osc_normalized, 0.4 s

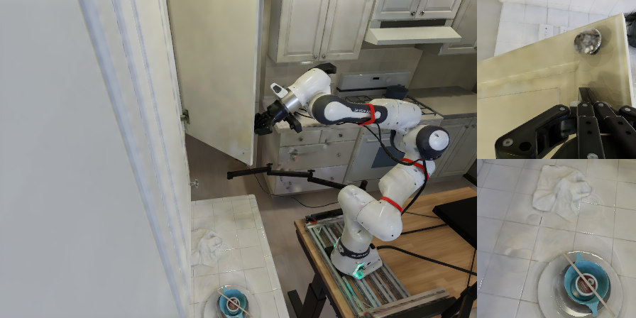R 400 -279 581, 80 0 -61, -2 100 -2, 0. Camera 656 510 1082, -21 -77 -60, -96 26 0

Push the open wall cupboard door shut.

[0.318, 0.185, 0.002, 0.001, 0.001, -0.037, 1.00]
